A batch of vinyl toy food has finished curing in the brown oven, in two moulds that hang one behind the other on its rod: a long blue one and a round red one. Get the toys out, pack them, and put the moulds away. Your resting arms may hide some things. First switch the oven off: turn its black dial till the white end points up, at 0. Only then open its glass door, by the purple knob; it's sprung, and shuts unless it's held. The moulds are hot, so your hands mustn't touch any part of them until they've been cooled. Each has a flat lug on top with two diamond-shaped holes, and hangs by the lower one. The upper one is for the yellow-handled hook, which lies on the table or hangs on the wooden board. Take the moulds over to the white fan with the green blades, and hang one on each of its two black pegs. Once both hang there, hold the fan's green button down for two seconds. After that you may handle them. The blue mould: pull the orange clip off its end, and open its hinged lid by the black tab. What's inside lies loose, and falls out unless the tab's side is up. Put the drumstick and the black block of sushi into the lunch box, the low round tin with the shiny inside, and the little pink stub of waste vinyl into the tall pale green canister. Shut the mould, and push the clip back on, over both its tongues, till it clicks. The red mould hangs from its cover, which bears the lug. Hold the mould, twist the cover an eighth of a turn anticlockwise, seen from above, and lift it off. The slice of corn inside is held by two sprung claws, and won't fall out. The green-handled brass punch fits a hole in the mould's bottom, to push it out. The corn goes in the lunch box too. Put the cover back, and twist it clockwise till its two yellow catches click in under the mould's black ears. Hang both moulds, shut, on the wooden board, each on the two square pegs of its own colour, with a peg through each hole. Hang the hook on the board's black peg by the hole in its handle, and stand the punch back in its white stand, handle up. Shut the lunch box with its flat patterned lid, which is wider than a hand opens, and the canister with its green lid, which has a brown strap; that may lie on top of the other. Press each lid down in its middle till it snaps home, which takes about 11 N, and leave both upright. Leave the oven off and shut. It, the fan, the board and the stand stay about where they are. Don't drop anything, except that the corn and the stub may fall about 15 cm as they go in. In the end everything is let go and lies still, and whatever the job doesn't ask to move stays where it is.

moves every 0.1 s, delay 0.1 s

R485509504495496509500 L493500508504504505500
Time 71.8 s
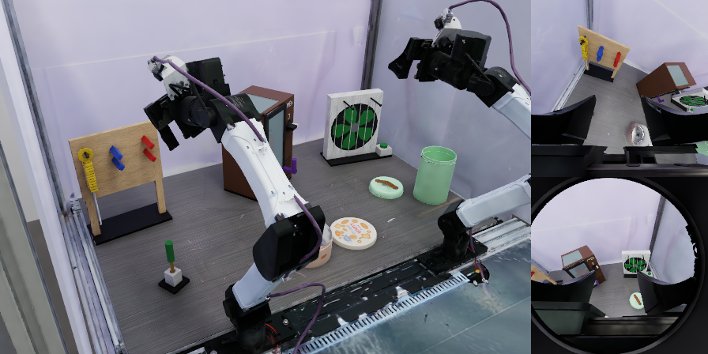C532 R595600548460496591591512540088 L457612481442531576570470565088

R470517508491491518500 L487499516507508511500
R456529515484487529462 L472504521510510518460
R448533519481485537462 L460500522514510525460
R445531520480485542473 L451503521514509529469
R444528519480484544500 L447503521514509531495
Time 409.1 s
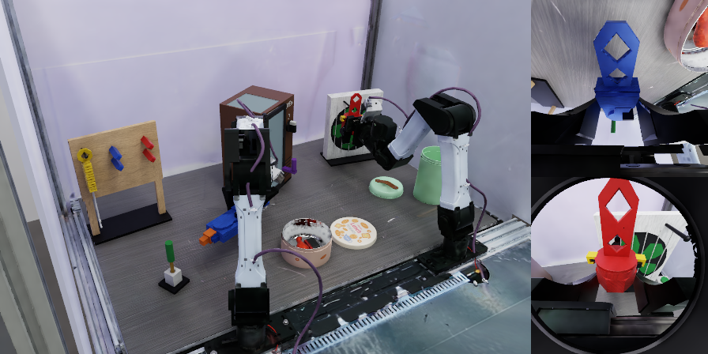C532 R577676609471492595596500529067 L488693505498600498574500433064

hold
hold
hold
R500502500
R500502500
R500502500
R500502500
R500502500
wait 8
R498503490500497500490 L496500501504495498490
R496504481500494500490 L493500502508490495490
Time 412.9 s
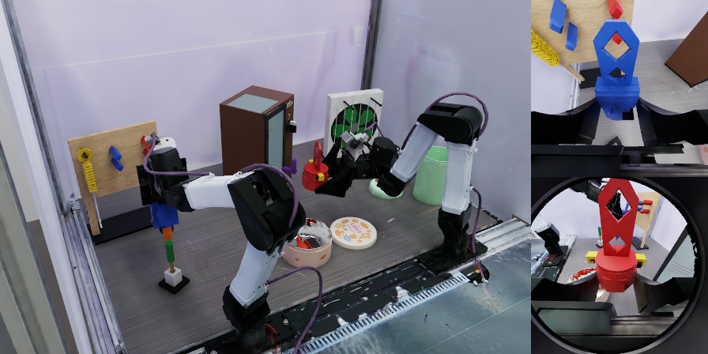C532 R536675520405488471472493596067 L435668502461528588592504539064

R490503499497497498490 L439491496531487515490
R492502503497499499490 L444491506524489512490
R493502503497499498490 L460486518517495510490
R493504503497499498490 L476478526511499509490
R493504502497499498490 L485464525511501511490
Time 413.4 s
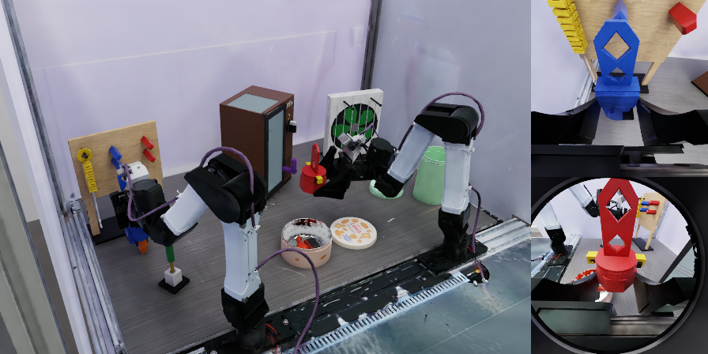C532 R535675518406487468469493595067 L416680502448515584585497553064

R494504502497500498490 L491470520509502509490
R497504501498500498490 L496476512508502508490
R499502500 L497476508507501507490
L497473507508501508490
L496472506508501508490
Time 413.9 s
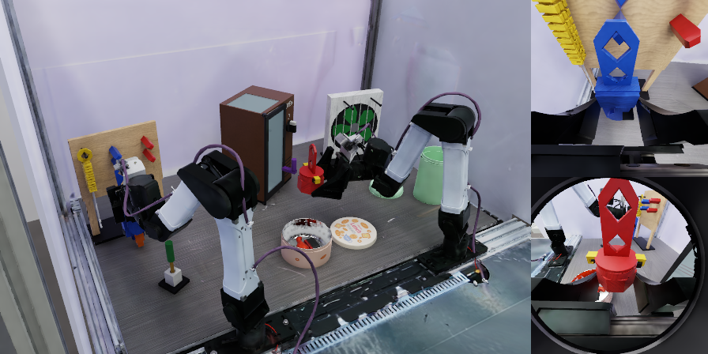C532 R533676519406488468468495595067 L413679507449513585585497552064

L497473506508501508490
L497474506508501508490
L497474505508500508490
L497477505507500508490
R500498501 L498481504505500506490
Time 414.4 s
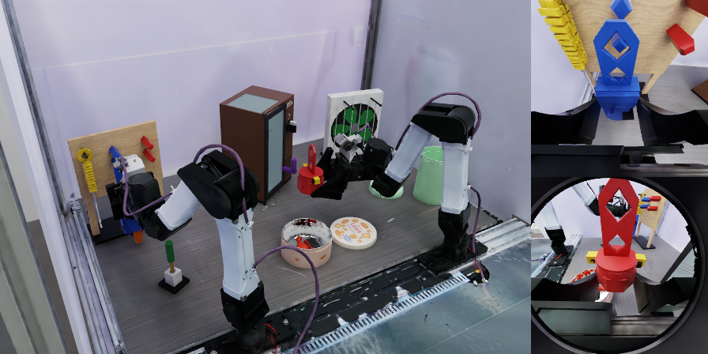C532 R533676519406489468468496595067 L413677507448510585585498552064

R500498501 L498486502504500505490
R500498501 L499491501502500503490
L500496500
hold
hold
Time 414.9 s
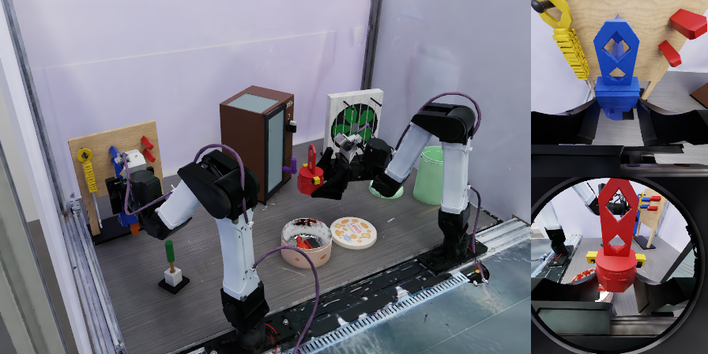C532 R533676519406489468468496595067 L412672508448503586586500552064

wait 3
L499500501500500500490
L498498503
L496498507500501501490
L494499510
L495503511
L496508509
L498507505
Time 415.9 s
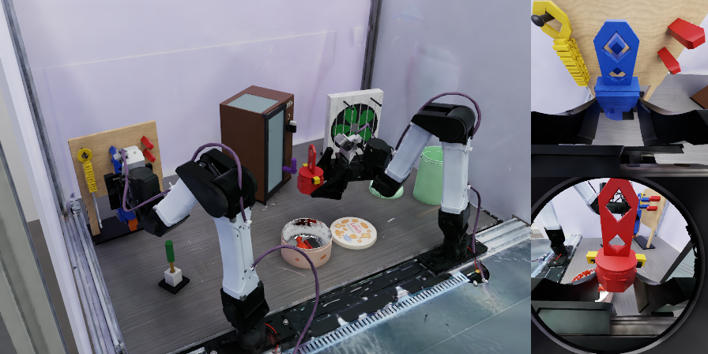C532 R533676519406489468468496595067 L411671511449502586586500551064

L498504503
L497502501
L497502501
L497502501
L498502501
L498502500
hold
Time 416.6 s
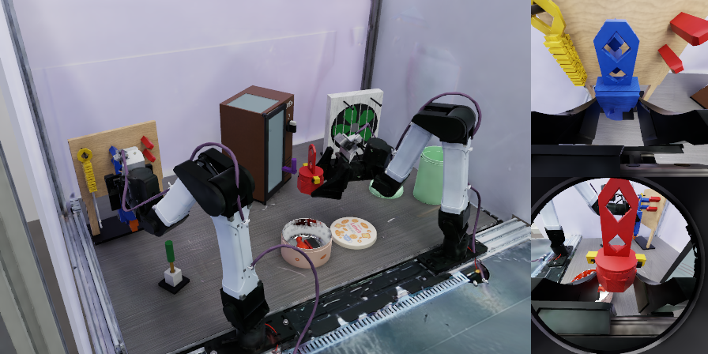C532 R533676519406489468468496595067 L411672512450503586586500550064

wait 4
L499499502500501500490
L498499503
L496499505
L496500506
L497502505
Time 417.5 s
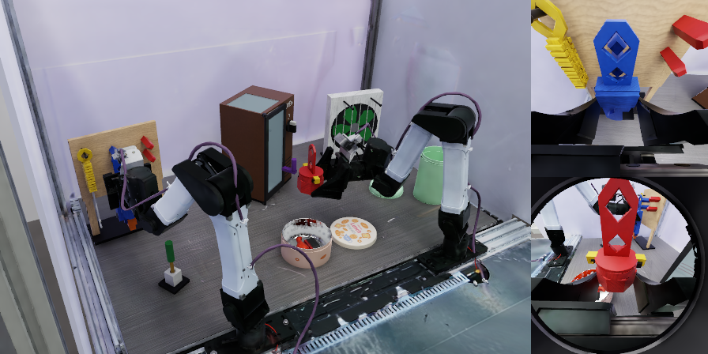C532 R533676519406489468468496595067 L409671513449502586586500551064

L498504505
L500504503
L500503501
L501502500
hold
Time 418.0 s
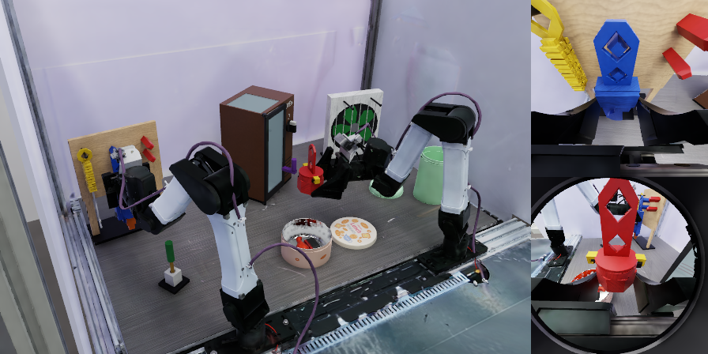C532 R533676519406489468468496595067 L408672514450503586586500550064

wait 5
L499499503500501500490
L497497506
L495497509501501501490
L493497511
L493497511
L493498510501501501490
L495499508
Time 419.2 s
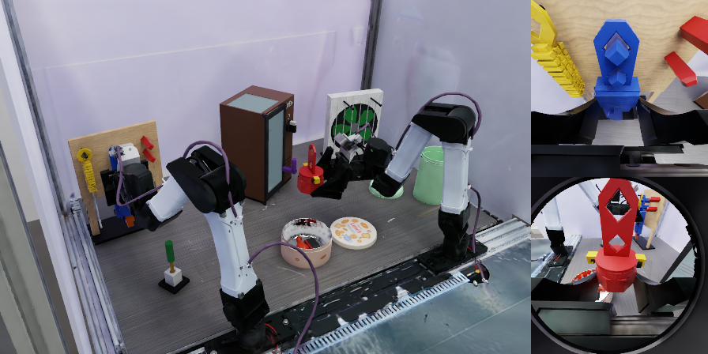C532 R533676519406489468468496595067 L407672517451503587587500549064

L496500507
L498501504
L499501502
hold
hold
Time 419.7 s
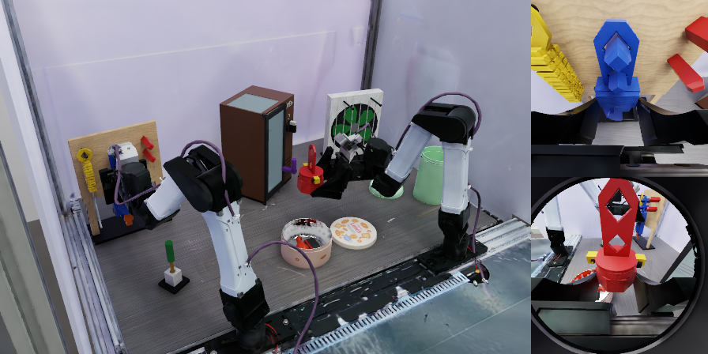C532 R533676519406489468468496595067 L406672519451503587587500549064

hold
hold
hold
hold
hold
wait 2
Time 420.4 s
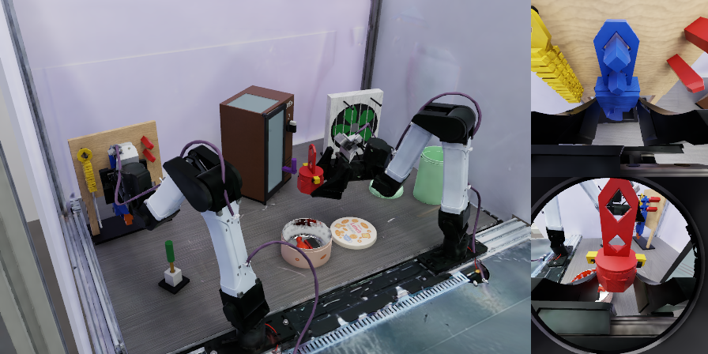C532 R533676519406489468468496595067 L406672519451501587587500549064

hold
hold
L500502499500500499519
L500502499500500499519
L500502499500500499518
L501505499
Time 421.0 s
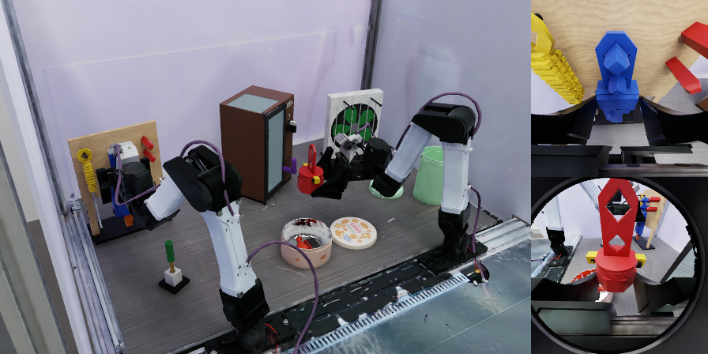C532 R533676519406489468468496595067 L405671520451499587587501549080

L501507499498500498500
L501508499498500497500
L501508499498500498500
L507511489497501497500
L513514478497502497500
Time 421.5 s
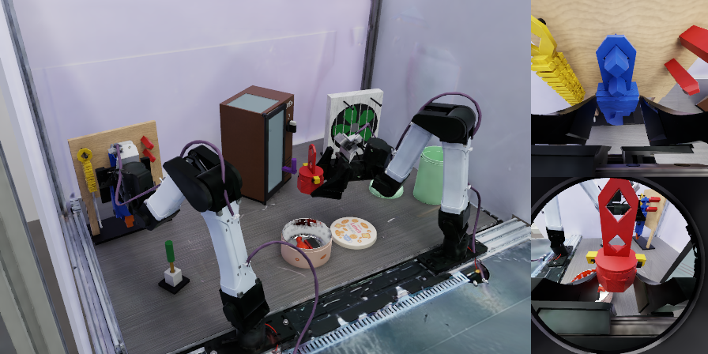C532 R533676519406489468468496595067 L405670520451499587587501549081

L524519467496504496500
L534517459495505497500
L548506465495512498500
L561501476494519499500
L576497490492530500478
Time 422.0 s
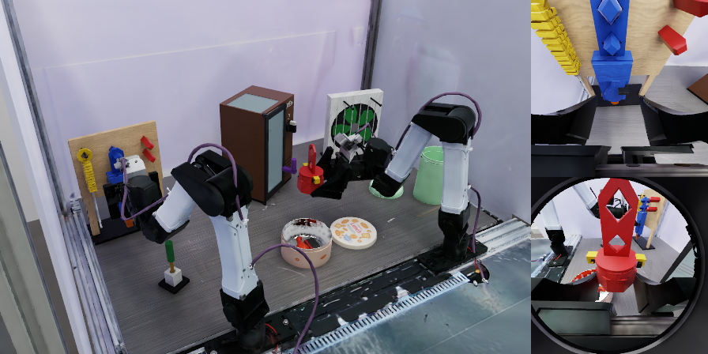C532 R533676519406489468468496595067 L415677509456506589590498544081

L586498497490537499478
L590493502489541500484
L592489504489542501500
L593489503489542501500
L590487501490541502500
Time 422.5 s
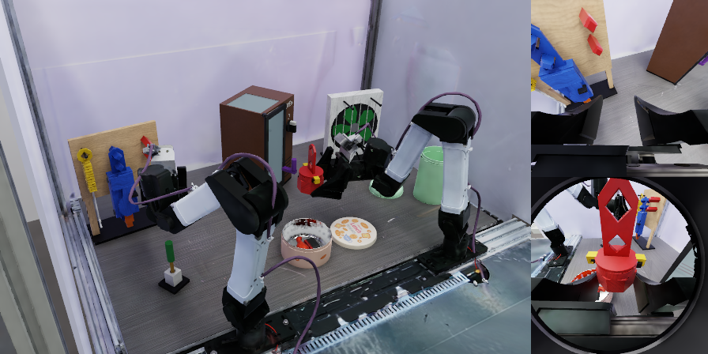C532 R533676519406489468468496595067 L442669509493512599600504507060

L588486498490540502500
L588488496490539502500
L587491495489539501500
L586493495488539500500
L585493493488538500500
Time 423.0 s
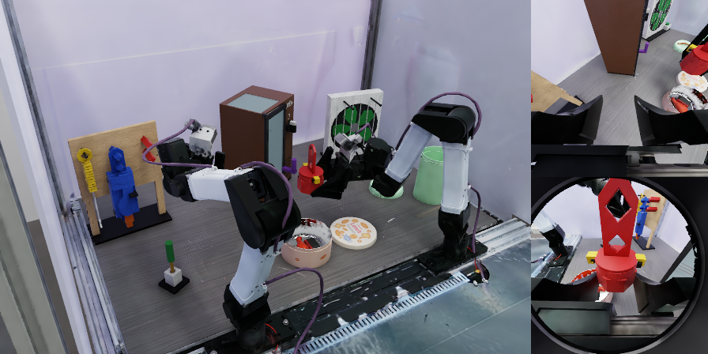C532 R533676519406489468468496595067 L473659512537521591592509461060

L583492492488538500500
L582493490487538500500
L581492489487538500500
L580490488487538499500
L578490487487537499500
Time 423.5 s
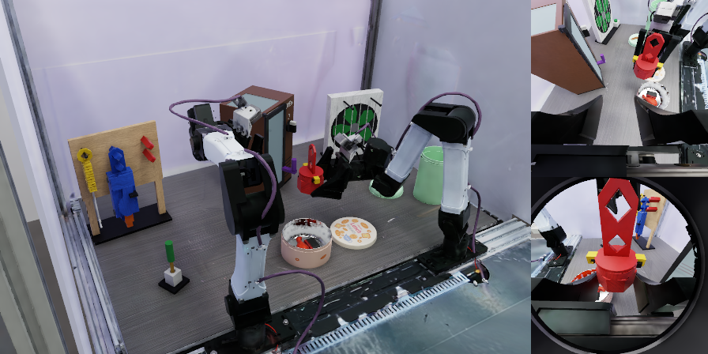C532 R533676519406489468468496595067 L503651515571532563564509424060

L566494490488531499500
L554498493489526500500
L535503496492517499500
L521504499494510498500
L510505496495506497500
